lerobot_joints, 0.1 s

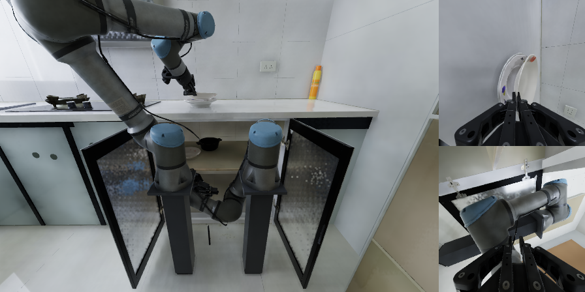R joints -16 -252 89 153 99 106, 151 14 -413, -41 -89 19, -19 29 94, 20. L joints 48 -119 114 47 74 72, 367 127 84, 73 -26 -64, 61 -16 77, 4. Camera -559 -12 146, 93 0 -38, 0 -100 -1
{"right_j1.pos": -16.3, "right_j2.pos": -252.0, "right_j3.pos": 89.4, "right_j4.pos": 152.6, "right_j5.pos": 99.4, "right_j6.pos": 105.8, "right_grip.pos": 23, "left_j1.pos": 47.7, "left_j2.pos": -119.2, "left_j3.pos": 114.5, "left_j4.pos": 47.0, "left_j5.pos": 74.2, "left_j6.pos": 71.6, "left_grip.pos": 5}

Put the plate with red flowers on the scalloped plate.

{"right_j1.pos": -16.3, "right_j2.pos": -251.9, "right_j3.pos": 89.4, "right_j4.pos": 152.6, "right_j5.pos": 99.4, "right_j6.pos": 105.8, "right_grip.pos": 23, "left_j1.pos": 47.6, "left_j2.pos": -120.6, "left_j3.pos": 117.4, "left_j4.pos": 44.1, "left_j5.pos": 74.1, "left_j6.pos": 72.2, "left_grip.pos": 0}
